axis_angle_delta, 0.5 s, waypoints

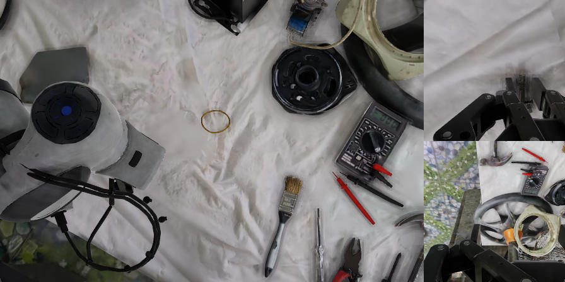R 345 -333 386, 44 0 -90, -1 100 0, 88. L 309 152 17, 0 0 -100, 72 69 0, 26. Camera 250 -46 886, 18 9 -98, 46 -89 0

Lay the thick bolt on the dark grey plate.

left position: -0.1 0.0 -0.4; rotation: 0.05 -0.08 -1.00 0.1; gripper: 2.6
